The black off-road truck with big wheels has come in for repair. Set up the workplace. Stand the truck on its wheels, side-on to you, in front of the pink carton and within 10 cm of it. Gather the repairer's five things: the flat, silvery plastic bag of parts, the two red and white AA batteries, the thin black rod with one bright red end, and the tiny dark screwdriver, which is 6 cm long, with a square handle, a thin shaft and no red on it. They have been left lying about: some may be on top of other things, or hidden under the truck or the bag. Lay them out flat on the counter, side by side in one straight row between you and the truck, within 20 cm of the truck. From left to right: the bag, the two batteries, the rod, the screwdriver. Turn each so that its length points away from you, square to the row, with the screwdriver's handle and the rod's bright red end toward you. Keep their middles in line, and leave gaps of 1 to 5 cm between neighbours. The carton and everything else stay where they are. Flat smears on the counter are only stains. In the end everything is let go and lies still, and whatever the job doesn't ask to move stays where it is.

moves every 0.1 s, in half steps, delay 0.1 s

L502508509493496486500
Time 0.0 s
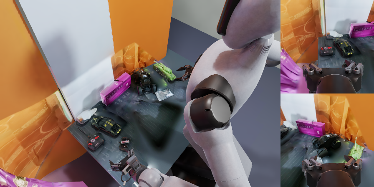C551 R557757494422558523529501596090e686666441 L469756356445557561574500567090e577672267

L506516520485492474500
L505510542479488465488
L510516551471484453488
L507512563471482453483e240480463
L512522558465482452489e197464493
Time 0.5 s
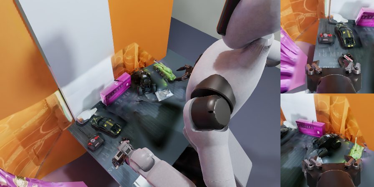C551 R557757494422558523529501596090e686666441 L470761363461582541561490578076e558679269

L528542551459470444484e221498551
L527550545453460441488e277556608
L529554545455446443482e339592644
L526550559460438449487e381606665
L531548576472432457482e421600659
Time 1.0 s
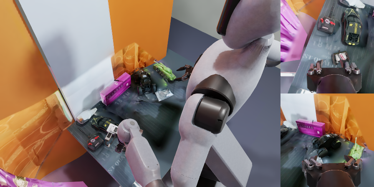C551 R557757494422558523529501596090e686666441 L474770372483597515532491594054e522684278

L523542583483434474488e426552625
L510530557492454488488
L502522527493470494493
L505512513497484497500e474492517
L501504506
